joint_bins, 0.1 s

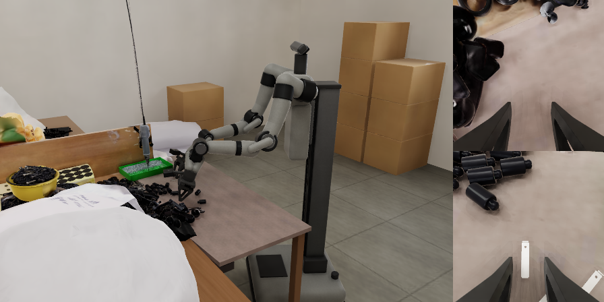R joints -13 -3 -23 -74 -3 39 -13, 632 24 22, 59 40 -71, 56 -83 0, 29. L joints -16 13 5 -82 15 73 -1, 591 302 41, 37 3 -93, 8 -100 0, 37. Torso joints 645. Base. Camera 475 1868 822, -5 -94 -34, -100 5 0

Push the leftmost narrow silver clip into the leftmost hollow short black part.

128 128 128 128 128 128 128 81 138 127 135 103 132 142 137 105 128 128 128 128
